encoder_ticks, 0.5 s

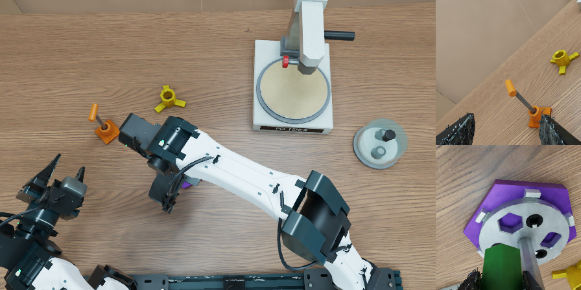R joints 59 125 112 -73 11 -95, 262 104 112, 20 -5 -98, 46 88 5, 25. L joints 58 46 25 -17 71 74, 235 324 207, 94 -29 -20, -35 -73 -59, 45. Camera 26 45 903, 33 -1 -94, -3 -100 1
2719,3469,3320,1214,2176,971,25,2704,2570,2332,1856,2852,2884,45

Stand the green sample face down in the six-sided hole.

2742,3513,3263,1319,2289,902,0,2714,2573,2344,1858,2858,2884,45
